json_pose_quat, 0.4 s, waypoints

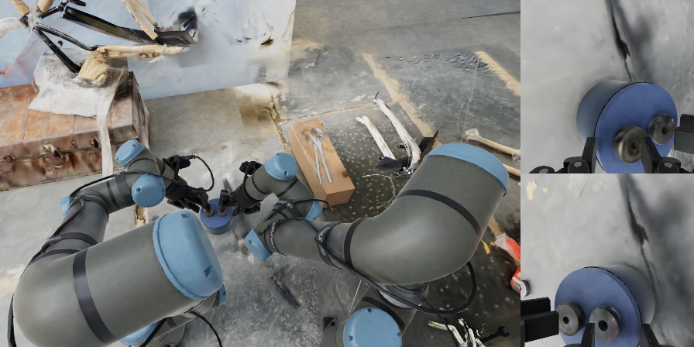R 348 111 95, 0 50 -86, 1 -86 -50, 41. L 349 199 95, 0 -50 -87, -1 -87 50, 42. Camera -101 -17 987, 56 3 -83, 8 -100 1
{"right": {"position": [0.348, 0.111, 0.095], "rotation": [0.261, -0.965, -0.002, -0.002], "gripper": 0.041}, "left": {"position": [0.349, 0.199, 0.095], "rotation": [0.259, 0.966, -0.004, 0.001], "gripper": 0.042}}

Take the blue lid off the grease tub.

{"right": {"position": [0.348, 0.111, 0.090], "rotation": [0.256, -0.967, 0.000, -0.002]}, "left": {"position": [0.348, 0.198, 0.090], "rotation": [0.261, 0.965, -0.004, 0.000], "gripper": 0.041}}
